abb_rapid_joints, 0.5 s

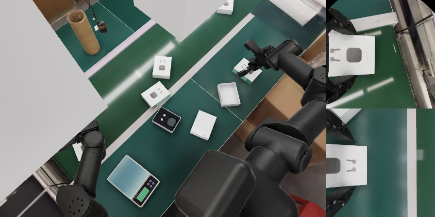R joints 34 -72 -17 -66 -51 34 34, 273 -724 10, 35 0 -94, 0 -100 0, 108. L joints -70 16 -96 -58 157 -32 75, 564 201 15, 9 32 -94, 95 -31 -1, 98. Camera 166 59 1075, 24 -25 -94, -72 -69 0
T_ROB_R: MoveAbsJ [34.4,-71.5,-16.9,-66.1,-50.7,34.1,34.1], vmax, fine, tool0;
T_ROB_R: g_MoveTo 108.0;
T_ROB_L: MoveAbsJ [-70.2,16.0,-96.3,-58.2,157.1,-31.8,74.6], vmax, fine, tool0;
T_ROB_L: g_MoveTo 97.8;

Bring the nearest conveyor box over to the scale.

T_ROB_L: MoveAbsJ [-76.9,34.9,-101.4,-90.9,149.4,-18.8,73.9], vmax, fine, tool0;
T_ROB_L: g_MoveTo 94.3;
